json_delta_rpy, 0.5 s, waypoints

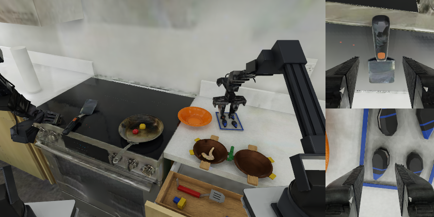R 558 -348 49, 11 0 -99, 0 -100 0, 37. L 519 421 87, 56 -16 -81, 28 96 1, 53. Camera -186 16 596, 84 -6 -54, -8 -100 0

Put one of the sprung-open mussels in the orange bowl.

{"right": {"position": {"x": -4.5, "y": -1.1, "z": -30.3}, "rotation": {"roll": 0.0, "pitch": 1.3, "yaw": -0.4}, "grip": 0.55}, "left": {"position": {"x": -0.3, "y": -0.2, "z": 0.0}, "rotation": {"roll": 0.0, "pitch": 0.1, "yaw": -0.1}, "grip": 0.83}}
